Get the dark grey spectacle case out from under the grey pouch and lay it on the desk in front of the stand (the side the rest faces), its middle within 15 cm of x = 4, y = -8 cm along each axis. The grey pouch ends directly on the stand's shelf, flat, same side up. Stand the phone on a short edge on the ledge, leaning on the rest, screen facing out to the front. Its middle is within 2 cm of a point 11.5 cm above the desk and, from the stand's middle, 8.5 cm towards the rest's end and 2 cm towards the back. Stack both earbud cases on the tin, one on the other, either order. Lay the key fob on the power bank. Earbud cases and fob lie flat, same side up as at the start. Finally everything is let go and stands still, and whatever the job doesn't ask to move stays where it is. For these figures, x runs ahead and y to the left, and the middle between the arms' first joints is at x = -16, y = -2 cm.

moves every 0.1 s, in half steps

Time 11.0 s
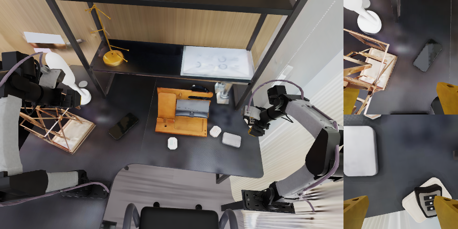C559 R594688347472595515532494594080 L399632347503589545600498495094

R319474450514566550500
R321484468508570549500
R361518487497560540500
R402550490486550529500
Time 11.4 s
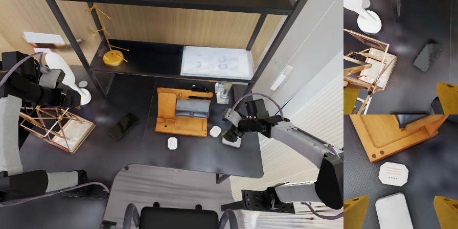C559 R565688344456583534555495584080 L399632347503589545600498495094

R454556498486538514500
R478554501489526505500
R494530503494516501500
R496512503498510500500
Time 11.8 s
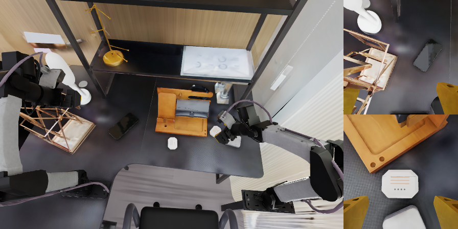C559 R561696344456583534564502577080 L399632347503589545600498495094

R496502502500506498500
R496500502
R496500502
R496500502
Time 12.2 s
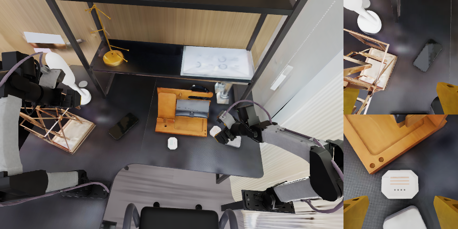C559 R561696344457583535565502576080 L399632347503589545600498495094

hold
hold
hold
hold
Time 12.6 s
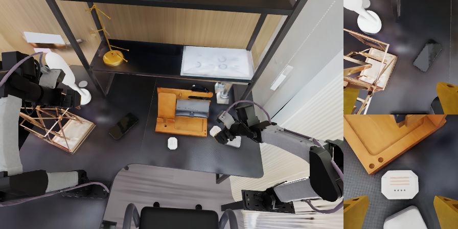C559 R561696344458584536566501575080 L399632347503589545600498495094

hold
hold
R496510502
R491522505
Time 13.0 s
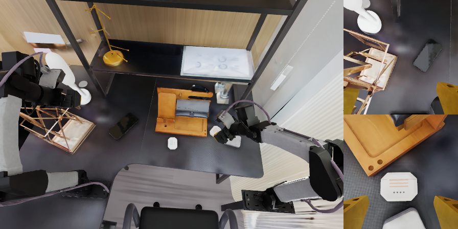C559 R560696345457583537566500575080 L399632347503589545600498495094

R490542503
R490558499494498499500
R492556497494498499500
R494546497
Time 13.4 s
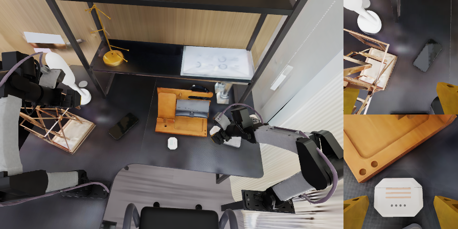C559 R558704347457583536565500576080 L399632347503589545600498495094

R497526496
R499512494
R501506494
R500504496
R500504496
R501504494
R500504496
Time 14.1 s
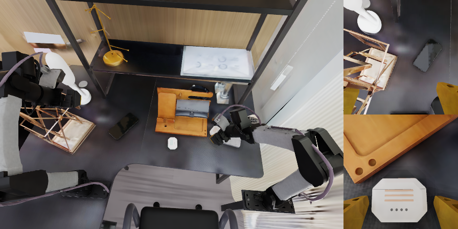C559 R558706347457583536565501576080 L399632347503589545600498495094

R500504496
hold
hold
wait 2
R500500500500500500470
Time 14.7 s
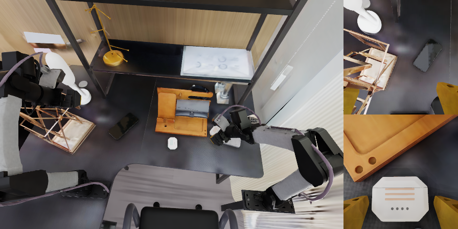C559 R558706346457583535565501576080 L399632347503589545600498495094

R500500500500500500470
R500500500500500500485
R500500500500500500491
R500500500500500500491
R500500500500500500491
R495470511506500503490
R491442525509500505490
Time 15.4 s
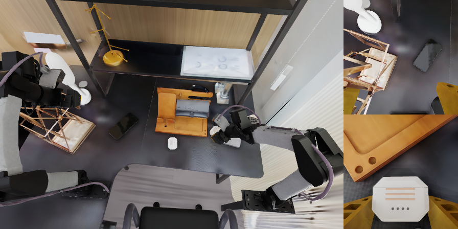C559 R558706346458584535565502576060 L399632347503589545600498495094

R506416515508506503490
R521394509510512503490
R554398486512528503490
R587420464510542501490
